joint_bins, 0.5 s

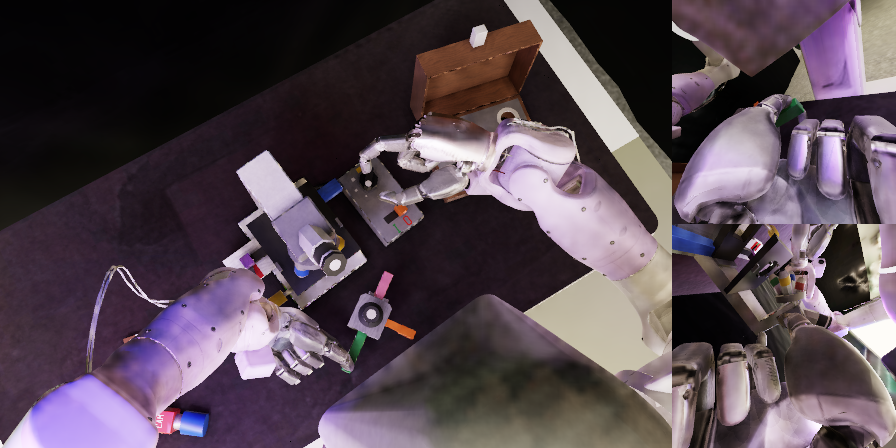R joints 1 -40 89 115 -104 21 14, 394 -125 223, 10 88 -46, -99 3 -16, 33, tips -56 -74 198, -52 -112 197, -28 -76 100, -9 -79 93, 10 -87 83. L joints 105 -15 -59 91 7 40 -18, 195 49 84, -94 -33 -6, 1 15 -99, 20, tips -47 82 195, -47 111 195, -23 75 103, -3 77 97, 16 85 87. Camera 247 38 952, 17 -11 -98, -54 -84 0

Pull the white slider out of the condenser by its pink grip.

170 75 59 152 63 181 157 86 128 128 128 128 128 128 128 128 128 128 128 128 128 128 128 128 128 128 128 128 128 128 13 128 128 128 128 128 128 128 128 128 128 128 128 128 128 128
